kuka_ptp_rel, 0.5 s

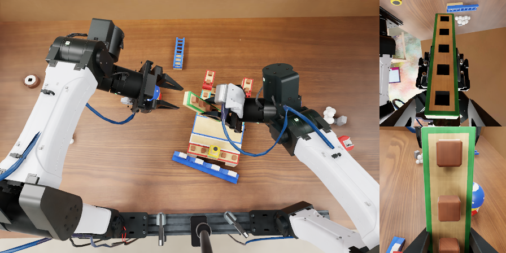R joints 19 76 50 -13 -51 -41, 283 -18 232, 21 89 -40, 97 -17 14, 31. L joints -10 97 90 -77 62 -90, 287 52 289, -10 -89 -45, 98 -17 12, 43. Camera 61 29 780, 30 -1 -95, -2 -100 0

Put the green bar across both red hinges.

R: PTP_REL {A1 -0.46, A2 1.72, A3 3.18, A4 -2.81, A5 1.18, A6 -0.76}
R: GRIP(0.0)
L: PTP_REL {A1 -0.13, A2 0.03, A3 1.23, A4 -0.91, A5 0.07, A6 -0.48}
L: GRIP(43.6)
